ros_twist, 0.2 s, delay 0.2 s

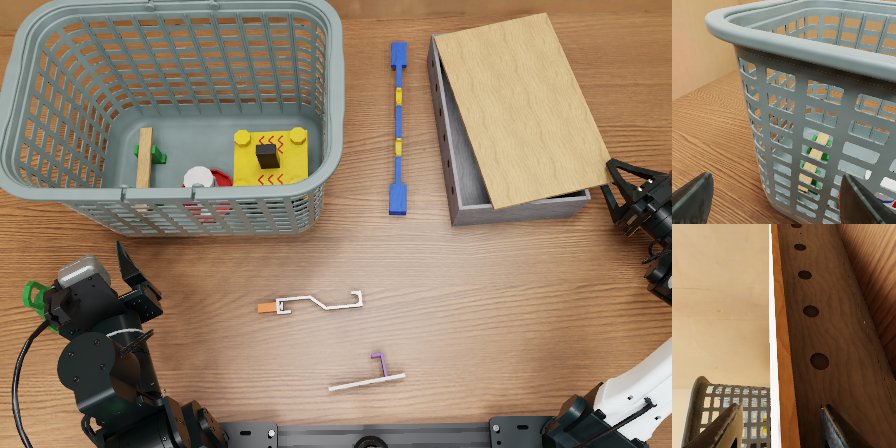R 385 -364 85, 82 57 -8, -5 -7 -100, 37. L 222 351 226, 89 41 -18, 42 -91 2, 59. Camera 21 35 895, 34 3 -94, -2 -100 -4

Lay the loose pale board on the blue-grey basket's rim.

right_twist: {linear: {x: 0.001, y: -0.002, z: 0.000}, angular: {x: 0.00, y: 0.00, z: 0.00}}
right_gripper: {position: 0.036}
left_twist: {linear: {x: 0.000, y: 0.000, z: 0.000}, angular: {x: 0.00, y: 0.00, z: 0.00}}
left_gripper: {position: 0.060}
